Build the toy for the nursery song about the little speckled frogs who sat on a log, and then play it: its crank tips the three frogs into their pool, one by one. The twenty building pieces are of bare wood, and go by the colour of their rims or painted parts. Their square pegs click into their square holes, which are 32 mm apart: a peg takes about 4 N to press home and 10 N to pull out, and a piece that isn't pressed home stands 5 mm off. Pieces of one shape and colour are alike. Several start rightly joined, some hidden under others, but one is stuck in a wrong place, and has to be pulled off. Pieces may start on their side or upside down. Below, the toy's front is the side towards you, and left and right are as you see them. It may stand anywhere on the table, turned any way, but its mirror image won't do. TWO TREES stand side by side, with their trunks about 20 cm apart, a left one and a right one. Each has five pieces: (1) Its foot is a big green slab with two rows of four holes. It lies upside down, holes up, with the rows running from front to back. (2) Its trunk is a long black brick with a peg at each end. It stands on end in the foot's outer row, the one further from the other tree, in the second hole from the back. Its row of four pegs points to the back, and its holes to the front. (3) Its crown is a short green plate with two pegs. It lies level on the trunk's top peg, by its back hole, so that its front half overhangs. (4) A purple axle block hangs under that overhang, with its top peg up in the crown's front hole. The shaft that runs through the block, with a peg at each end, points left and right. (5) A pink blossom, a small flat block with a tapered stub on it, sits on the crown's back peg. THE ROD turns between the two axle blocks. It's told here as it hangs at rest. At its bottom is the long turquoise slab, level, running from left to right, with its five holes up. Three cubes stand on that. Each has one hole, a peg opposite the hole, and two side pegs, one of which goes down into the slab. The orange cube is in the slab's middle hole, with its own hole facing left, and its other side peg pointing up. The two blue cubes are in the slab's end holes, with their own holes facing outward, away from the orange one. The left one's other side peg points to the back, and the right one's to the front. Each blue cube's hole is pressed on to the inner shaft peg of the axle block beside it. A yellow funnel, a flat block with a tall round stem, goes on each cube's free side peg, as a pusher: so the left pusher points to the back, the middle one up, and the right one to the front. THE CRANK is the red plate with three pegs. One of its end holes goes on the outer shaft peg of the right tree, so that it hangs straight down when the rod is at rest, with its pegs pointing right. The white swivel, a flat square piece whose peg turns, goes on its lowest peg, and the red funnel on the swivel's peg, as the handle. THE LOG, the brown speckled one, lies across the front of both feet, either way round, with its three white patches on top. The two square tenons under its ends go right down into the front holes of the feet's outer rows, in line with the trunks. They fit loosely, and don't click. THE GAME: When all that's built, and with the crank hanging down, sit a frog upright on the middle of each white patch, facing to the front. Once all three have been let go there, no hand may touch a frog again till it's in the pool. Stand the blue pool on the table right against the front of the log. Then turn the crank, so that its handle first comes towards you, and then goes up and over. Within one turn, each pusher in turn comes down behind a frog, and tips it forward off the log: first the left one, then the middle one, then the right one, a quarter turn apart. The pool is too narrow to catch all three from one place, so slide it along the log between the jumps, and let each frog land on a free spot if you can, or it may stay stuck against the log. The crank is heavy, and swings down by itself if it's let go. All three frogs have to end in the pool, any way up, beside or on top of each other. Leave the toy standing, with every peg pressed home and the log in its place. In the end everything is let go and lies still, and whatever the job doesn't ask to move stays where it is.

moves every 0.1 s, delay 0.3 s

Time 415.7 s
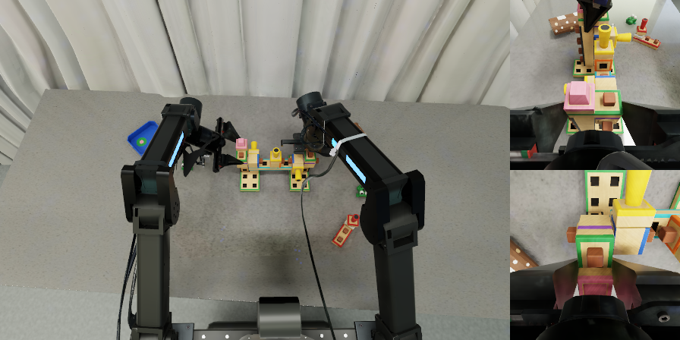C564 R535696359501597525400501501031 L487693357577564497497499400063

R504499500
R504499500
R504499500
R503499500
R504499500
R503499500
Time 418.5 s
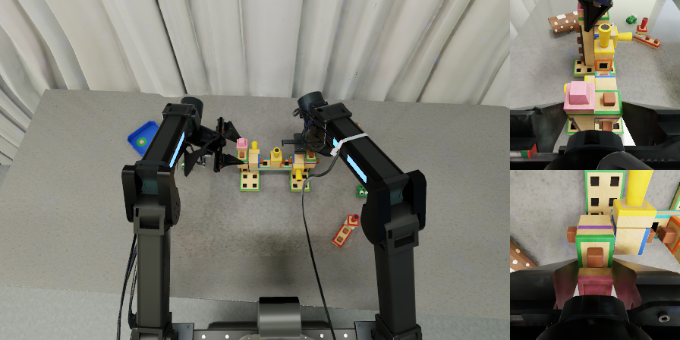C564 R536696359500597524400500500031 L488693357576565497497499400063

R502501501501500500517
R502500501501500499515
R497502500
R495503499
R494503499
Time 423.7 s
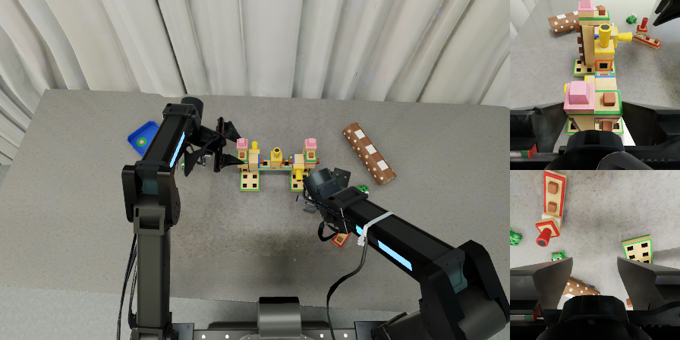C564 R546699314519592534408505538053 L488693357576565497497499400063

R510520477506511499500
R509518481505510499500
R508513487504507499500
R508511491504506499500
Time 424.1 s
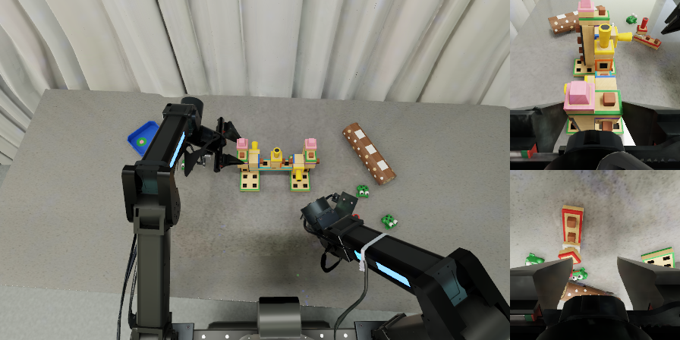C564 R549708303525590536414504551053 L488693357576565497497499400063

R507511493503505498500
R507511495503504498500
R506509496503503499500
R506506497502503499500
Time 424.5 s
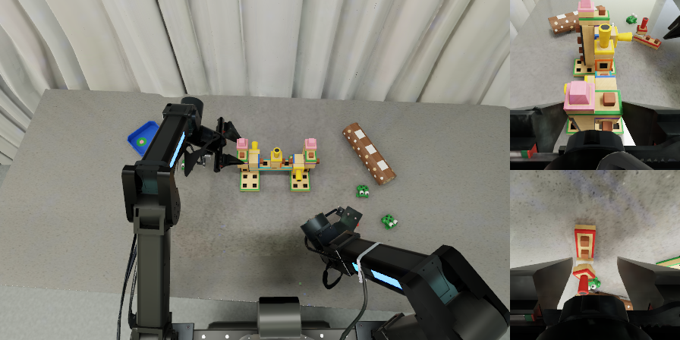C564 R552714298528589537418502557053 L488693357576565497497499400063

R505505497502503499500
R506505499501502498500
R506506500
R506506502501502499500
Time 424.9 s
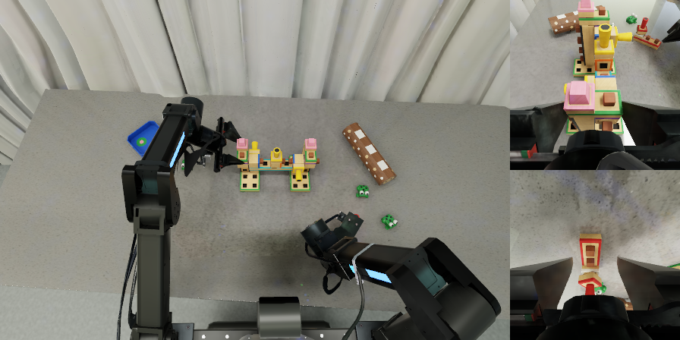C564 R553718296530588538420501560053 L488693357576565497497499400063

R506503501
R505500500
R504499499
R504499499
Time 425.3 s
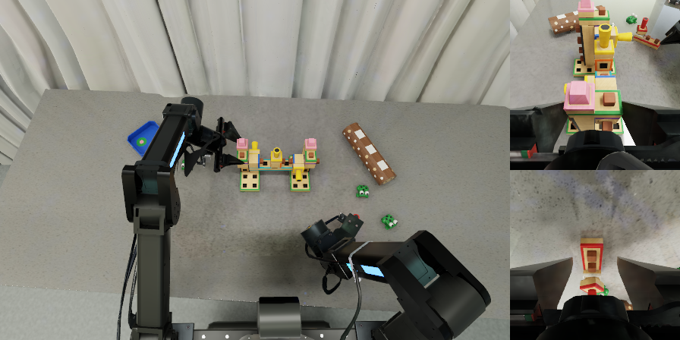C564 R553720296530588537421501561053 L488693357576565497497499400063

R504499499
R504499499
R504499499
R504499499
R504499499
R503499499
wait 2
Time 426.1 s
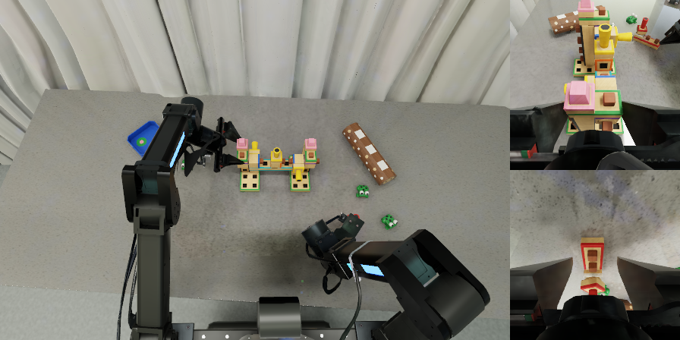C564 R554720297531587538421501562053 L488693357576565497497499400063

hold
R502503501
R503506502
R503510504
R503510505
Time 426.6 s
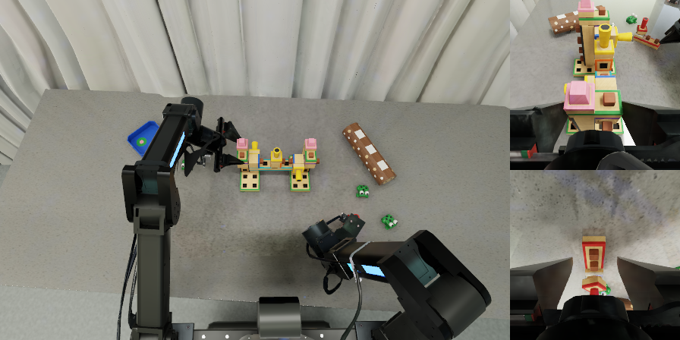C564 R555720296531587538422501562053 L488693357576565497497499400063

R501507504
R500506504
R500507503
R501508504500499500500
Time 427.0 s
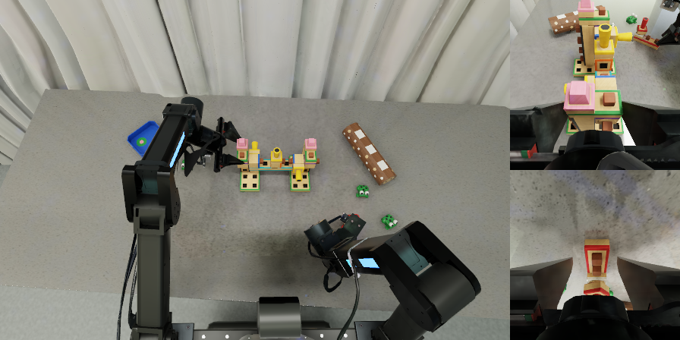C564 R556723297532587537422502562053 L488693357576565497497499400063

R500506503
R500506503
R500507504
R500505503
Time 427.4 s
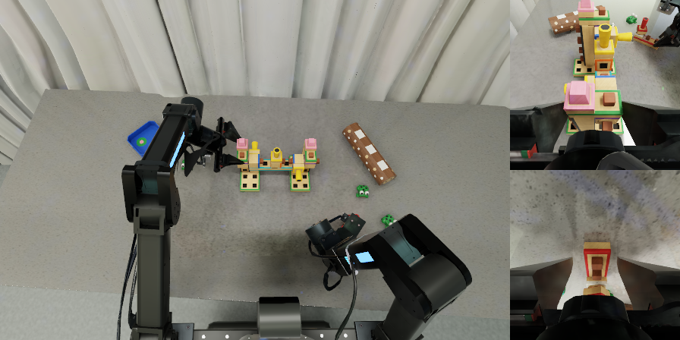C564 R557726298532587537422502562053 L488693357576565497497499400063

R499502502
R498501502
R498501501500499501460
R498501501500499501460
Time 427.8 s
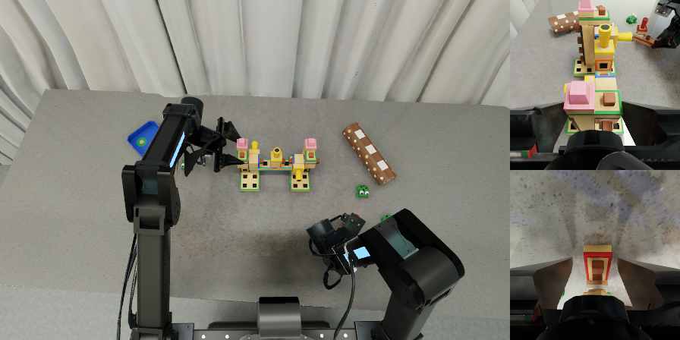C564 R558727299533587538422503562053 L488693357576565497497499400063

R498502500500500501461
R498502500500500501470
R498501500500500501470
R498501500500500501470
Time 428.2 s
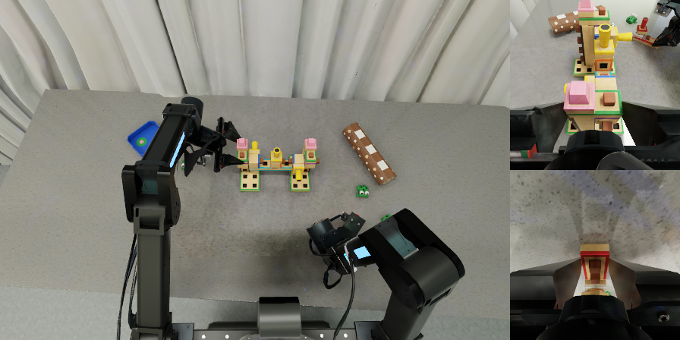C564 R558727300533587538421502562031 L488693357576565497497499400063

R498502500
R498502500
R498501500
R498501500
R498502500
R498502500
R498502500
R498502500
R498495500
R498489500
R498482503498502506490
R498478506495504510490
R498479513493506515490
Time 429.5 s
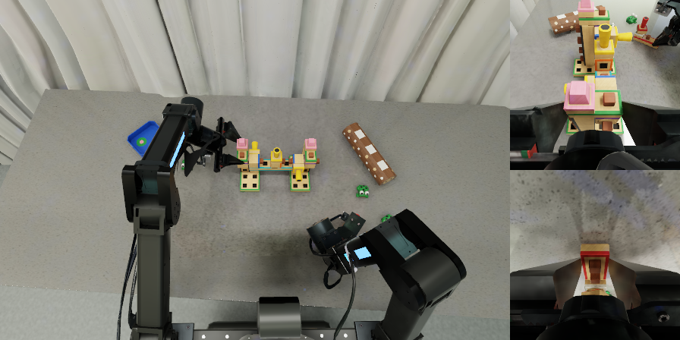C564 R558726300532586538421502562031 L488693357576565497497499400063

R498483515491507517490
R498487517490507518490
R497489517490507519490
R496490517491506519490
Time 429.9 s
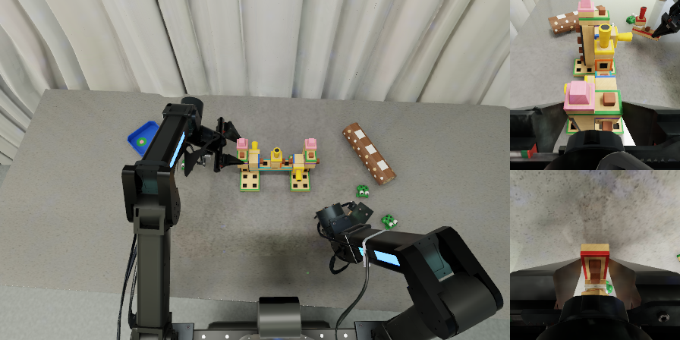C564 R558718304524592532426495567031 L488693357576565497497499400063

R496492516491506519490
R495492516491507519490
R496492517491507519490
R495492517491507520490
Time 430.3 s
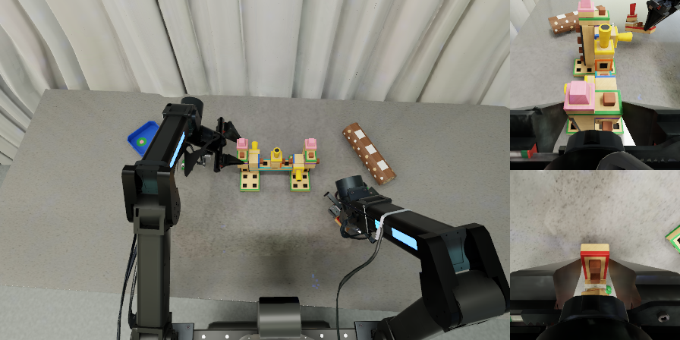C564 R558713312505598520436488576031 L488693357576565497497499400063

R495493517491508520490
R494493516491508520490
R495493517491508520490
R495492517491508520490
